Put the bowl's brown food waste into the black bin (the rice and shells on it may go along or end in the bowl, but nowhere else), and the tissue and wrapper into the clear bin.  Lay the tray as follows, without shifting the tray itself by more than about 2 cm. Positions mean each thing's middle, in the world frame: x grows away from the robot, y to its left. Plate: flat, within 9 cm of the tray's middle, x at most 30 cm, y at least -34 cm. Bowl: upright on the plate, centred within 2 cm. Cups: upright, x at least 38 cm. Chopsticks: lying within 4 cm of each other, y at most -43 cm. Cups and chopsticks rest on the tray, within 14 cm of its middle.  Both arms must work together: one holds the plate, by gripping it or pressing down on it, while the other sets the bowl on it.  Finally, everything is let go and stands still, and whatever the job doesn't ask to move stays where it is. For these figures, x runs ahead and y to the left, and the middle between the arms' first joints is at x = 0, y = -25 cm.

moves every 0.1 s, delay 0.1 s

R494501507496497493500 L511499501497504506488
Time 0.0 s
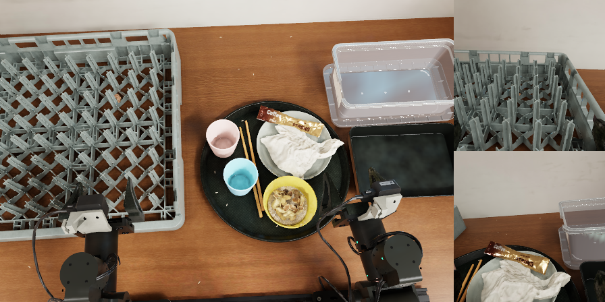C569 R558673309482507598597515517093 L440670304492504600600497508093

R489502513492494487500 L521498501494508511488
R484502518489491482493 L523496501493509514487
R481491519493489480493 L517488501496507514493
R479486520495488479494 L514485501498505513490
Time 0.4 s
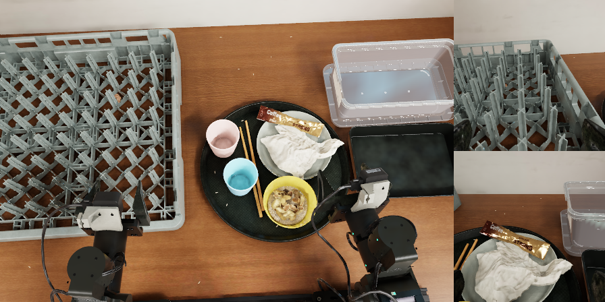C569 R556678313480521596598508519089 L447673305501511599600503499078

R479487520495488478500 L514487501497505513493
R481487521495488478495 L514488501497505513490
R483488522494489477500 L512487501497504513493
R483489522494490477495 L513487501498505512490
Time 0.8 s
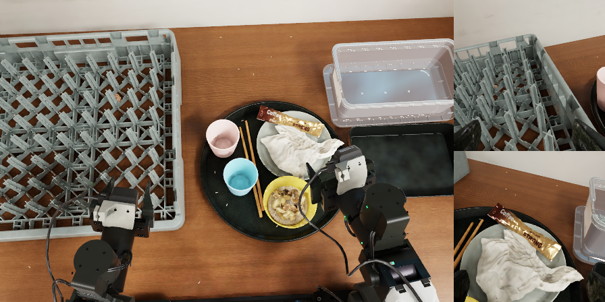C569 R549679319473540588594489534081 L454671305509518598598516488064

R483489523495490477500 L513487502498505512493
R485489524495490478495 L513487502498505512490
R486489525495490478500 L513488502497505512493
R485488526495490478495 L514487502498505512490
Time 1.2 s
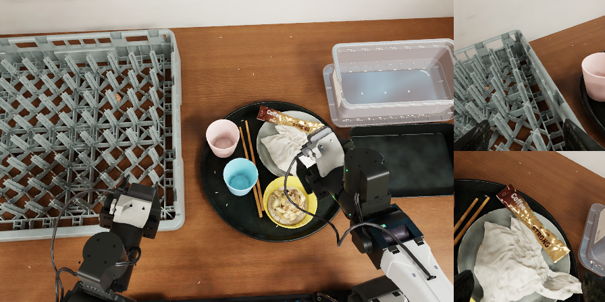C569 R543681324473556578586476546076 L459671305514524596595524480053

R484488526495490478500 L514487503498505512493
R485489526495490478495 L514487503498506512489
R485490526495490479500 L513487503498505511492
R485490527495490479495 L515486503498506511490
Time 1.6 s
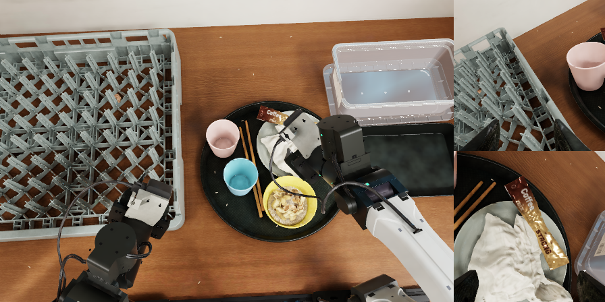C569 R538681330480573565571465561069 L465670305519532593589534470038

R485491527495490479500 L515486503498506511493
R485492528495490479495 L515486503499506511490
R484492528495489479500 L516486503499506511493
R484494528494489479495 L510487503500504508500
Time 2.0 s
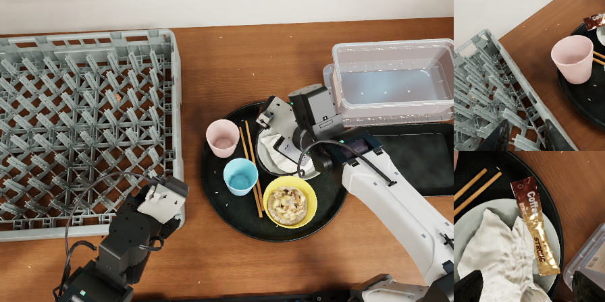C569 R533682336490584554555460573062 L471670305523540589582541460025

R484496527494489479500 L504488504502501504500
R484502528494489479495 L500488503503500502500
R484508528494489479500 L500489503503500501500
R489515522497492484500 L500489503
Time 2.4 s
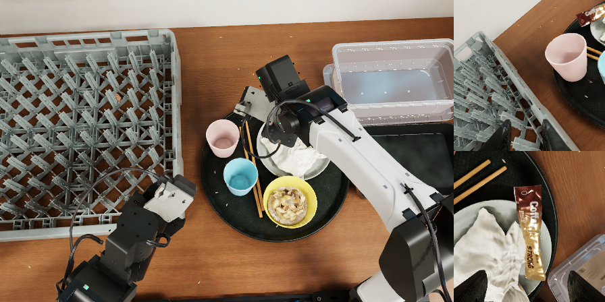C569 R528683343504591542536460584056 L472669306523543587579544457023

R494518515500495490500 L500489503
R498515509502497494500 L500489502
R497513508502498496500 L501489502
R498517503500498496500 L500489503
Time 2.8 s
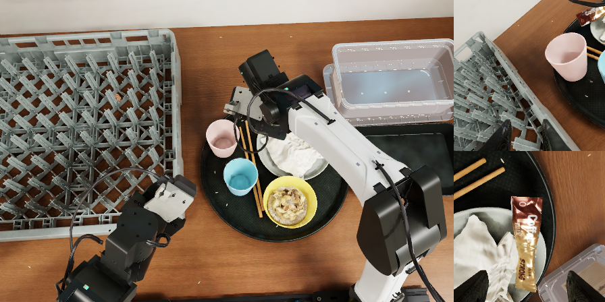C569 R526688347510591541529458586055 L472669306523543587579545457023

R499520500499498496500 L500489503
R500519500499499496500 L500489502
R500517500499499496500 L501489502
R499516501499499497500 L500489503
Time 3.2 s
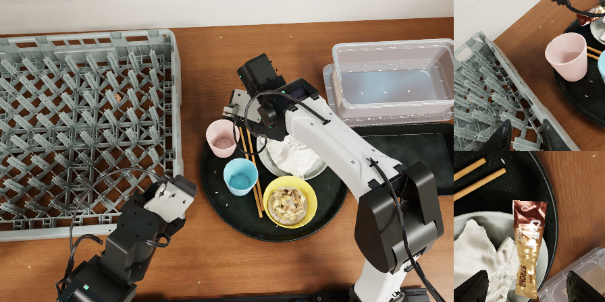C569 R525691348511591541527458586055 L472669306523543587579545457023

R499517501499499497500 L500489503
R499514500499499497500 L500489503
R499511500499499497500 L501489502
R499509500500499497500 L501489502
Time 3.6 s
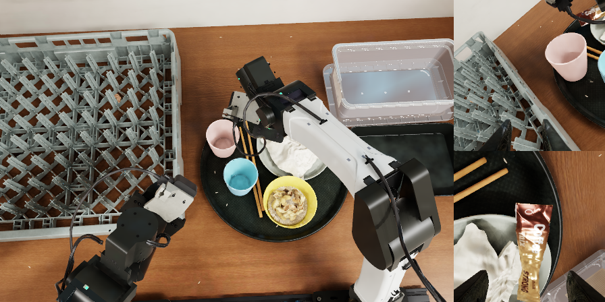C569 R525694348511591540527458587055 L472669306523542588579545457023

R499508500 L500490502
R500508500 L500491502
R500507500 L500491502
R499507500 L500491502
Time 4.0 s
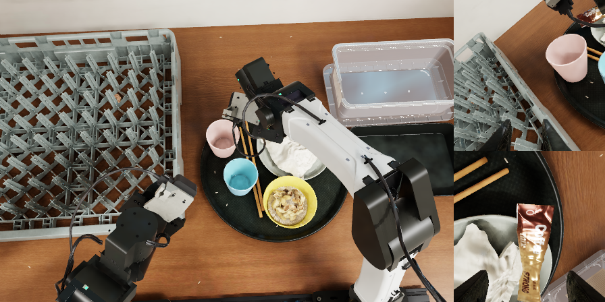C569 R525694348511591540527458587055 L472669306523542588579545457023

R499507500 L500491502
R499507500 L500491502
R500507500 L500493502
R500507500 L500496501
R500506500
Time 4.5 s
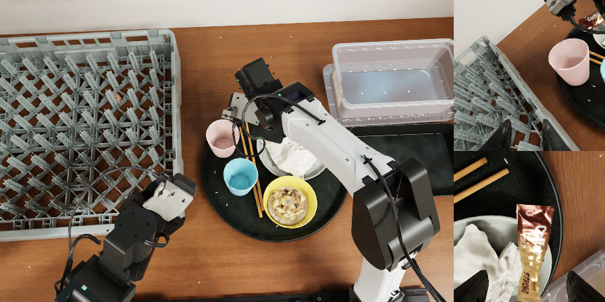C569 R525695348512591541527458587055 L472667306523541588579546458023

R500505501
R499505501
R499505501
R499505501
R499504501
R499504501
R499504501
R499504501
R499504501
R500503501
hold
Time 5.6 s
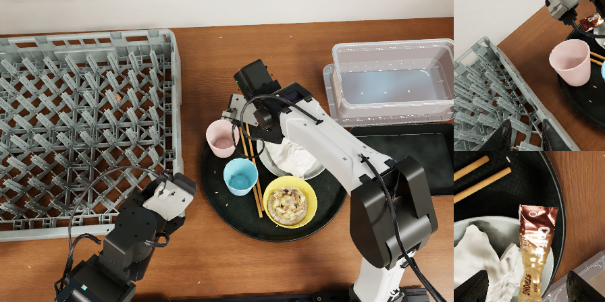C569 R525696348513591540526458587055 L472666306523541588579546459023

hold
hold
R500509507
R500517512
R502522513
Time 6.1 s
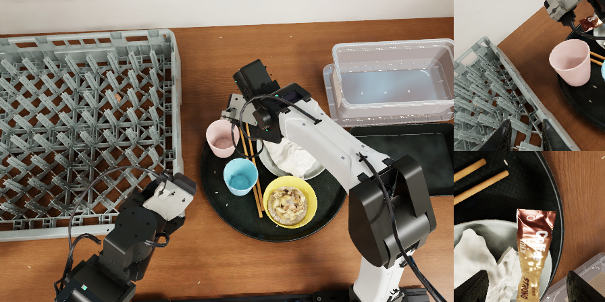C569 R525696349513590541525457587055 L472666306523541588579546459023

R503515509
R504510508
R505507509
R506509508
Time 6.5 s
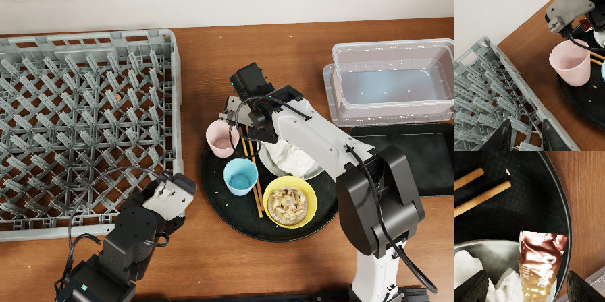C569 R524703352513590541524457587055 L472666306523541588579546459023

R506510507
R505509506
R505509505
R505509505
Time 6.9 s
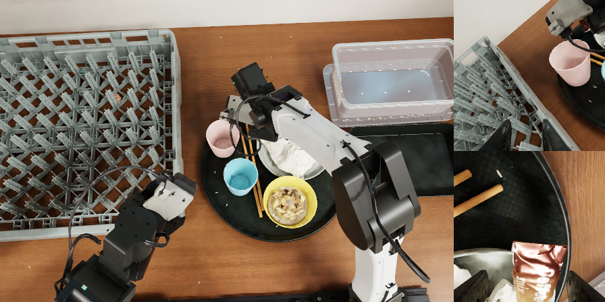C569 R524706354513590541524457587055 L472666306523541588579546459023

R505508505
R505506503
R504504501
R504502501
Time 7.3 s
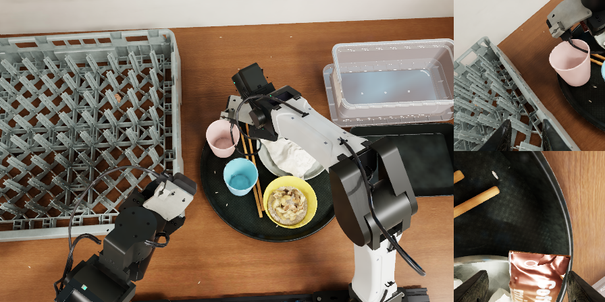C569 R524708355513590541524457587055 L472666306523541588579546459023

R504502501
R504502501
R504502501
R504502501
R503502500
R501502499
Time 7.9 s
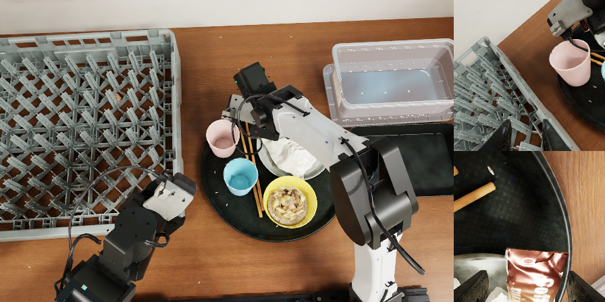C569 R525708355514590541524456587055 L472666306523541588579546459023

R499502499
R499502499
R499502499
hold
R499502499
hold
R500501499499500500495
R500501499499500500495
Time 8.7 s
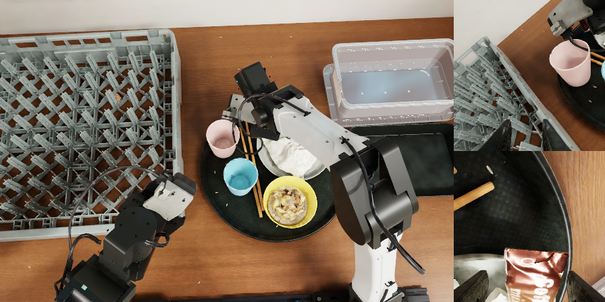C569 R525708355513590541525457587054 L472666306523541588579546459023

R500501499499500500493
R500501500499500500493
R500500500499500500493
R501500500500500500493
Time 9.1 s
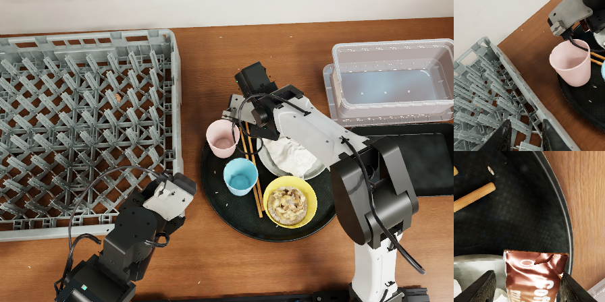C569 R525708355512590541525457587044 L472666306523541588579546459023

R500500500500500500493
R500500499500500500493
R500500499500500500493
R501500499500500500493
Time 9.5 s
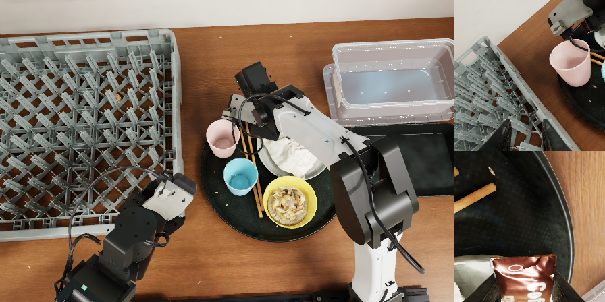C569 R525708355512591541525458587034 L472666306523541588579546459023

R501500499500500499493
R501500499500500499495
R501500499499500499495
R501500499500500499506
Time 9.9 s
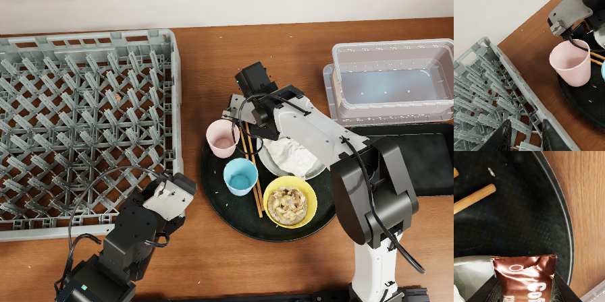C569 R525708355512591541525458587032 L472666306523541589579546459023

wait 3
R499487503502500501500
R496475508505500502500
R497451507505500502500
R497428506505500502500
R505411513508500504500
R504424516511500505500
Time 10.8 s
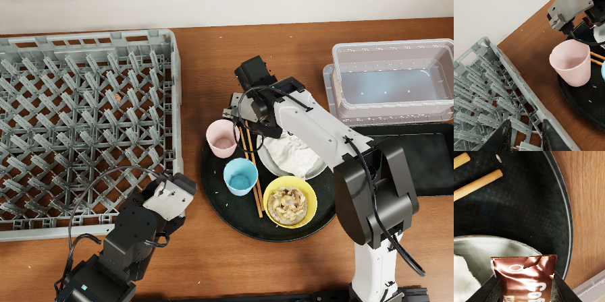C569 R526702353515592536524461589032 L472666306523541589579546459023

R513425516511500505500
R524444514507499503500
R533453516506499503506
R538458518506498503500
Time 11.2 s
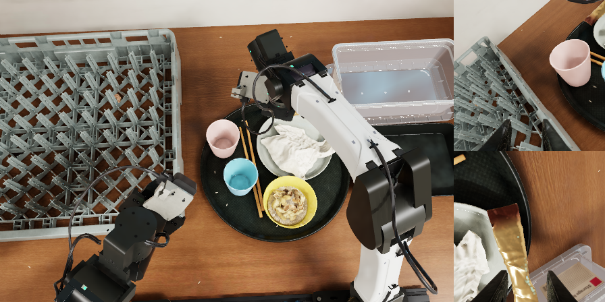C569 R532688358514591539525458587028 L472666306523541589579546459023

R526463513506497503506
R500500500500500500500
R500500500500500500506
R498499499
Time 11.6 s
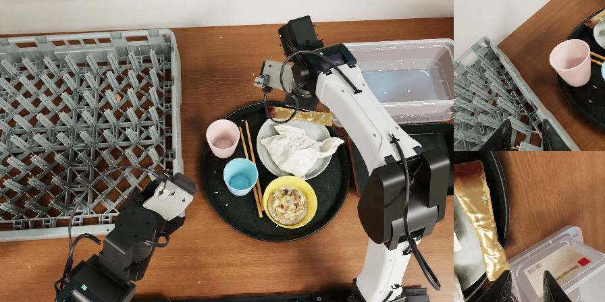C569 R542686361514591539526459587023 L472666306523541589579546459023

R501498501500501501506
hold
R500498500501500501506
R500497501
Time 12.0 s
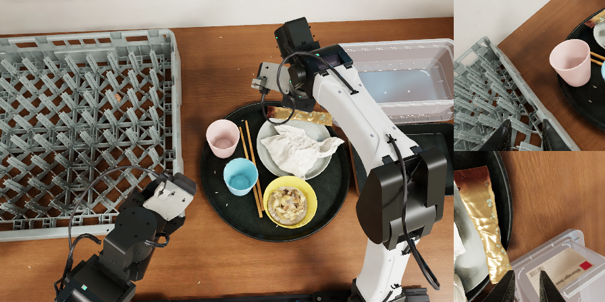C569 R541686361514591538526459588018 L472666306523541589579546459023

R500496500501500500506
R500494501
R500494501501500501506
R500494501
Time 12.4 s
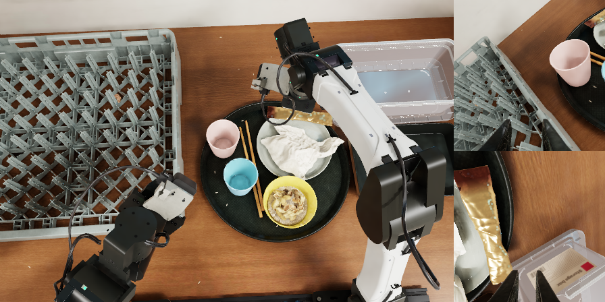C569 R541687361514591538526459588013 L472666306523541589579546459023

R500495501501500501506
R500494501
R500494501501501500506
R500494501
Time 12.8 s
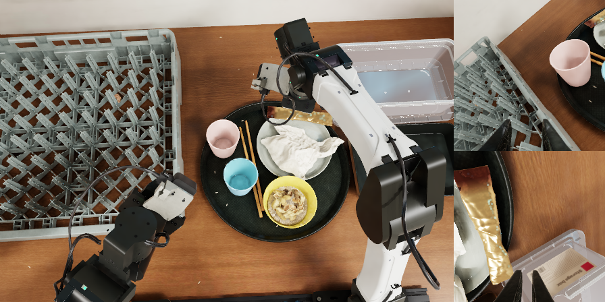C569 R541687361514591538526459588008 L472666306523541589579546459023

R500494501501500501506
R500494501
R500494501501500501506
R500494501
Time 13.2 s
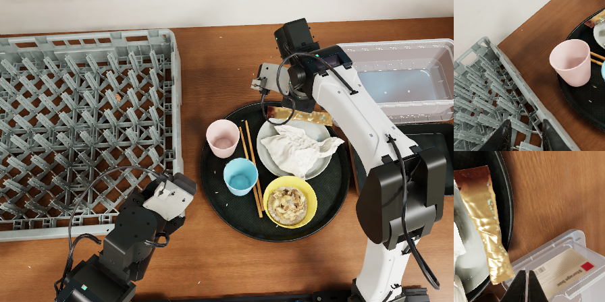C569 R541687361514591538526459588003 L472666306523541589579546459023

R500494501501501500506
R500494501
R500494501501500501506
R500494501
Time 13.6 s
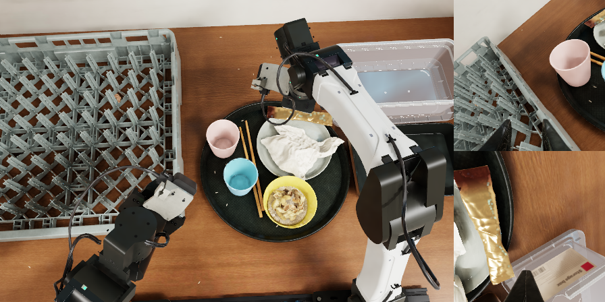C569 R541687361514591538526459588000 L472666306523541589579546459023

R499494501502508503514
R499494501502516505506
R498494500502522507500
R497492503504526508500
R497488505506528508506
